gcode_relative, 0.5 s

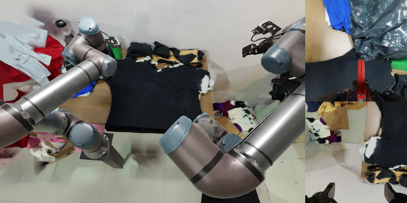R 371 -405 428, 48 0 -88, -1 100 -1, 87. L 431 319 247, 25 1 -97, 96 9 25, 14. Camera -197 22 961, 48 2 -88, 7 -100 2

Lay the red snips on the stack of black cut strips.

T2 G91 G1 X-0.7 Y0.3 Z-0.8 A0.0 B0.2 C0.1 S0.1
